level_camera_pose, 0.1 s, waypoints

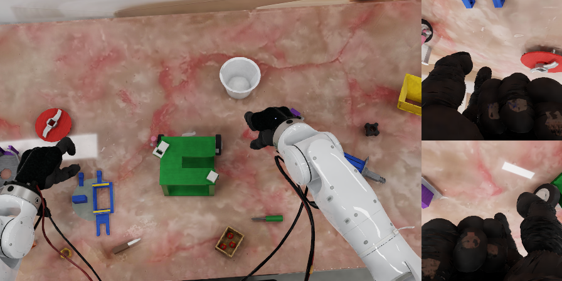R 103 1129 427, -53 84 -13, -4 -17 -98, 30, tips 10 -125 199, 7 -169 198, 8 -122 129, 21 -120 123, 32 -118 111. L -311 1122 368, 76 58 29, -36 0 93, 20, tips -5 126 187, -7 162 189, -1 122 126, 9 123 120, 18 125 100. Camera 1214, 0 94 35, 100 0 0
R526782357447584487496483402030t500500500i500500500m500500500r500500500l500500500 L422780342576558529464500593020t500500500i500500500m500500500r500500500l500500500

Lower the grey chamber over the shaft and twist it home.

R542782352439579498487488402029 L401780334561574527459500591023
